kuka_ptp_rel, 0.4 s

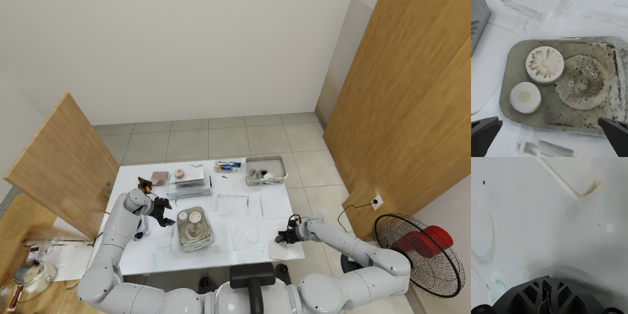R joints -19 -11 -15 -109 133 38 -9, 314 -191 18, 11 61 -78, -11 -78 -62, 0. L joints -1 -15 4 -81 -32 19 -75, 442 345 162, 14 -45 -88, -95 -30 0, 77. Camera -76 45 1201, 64 -4 -76, -8 -100 -1

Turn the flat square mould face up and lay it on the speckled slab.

R: PTP_REL {A1 0.53, A2 2.29, A3 0.23, A4 -2.77, A5 0.70, A6 0.57, A7 -1.45}
L: GRIP(78.4)
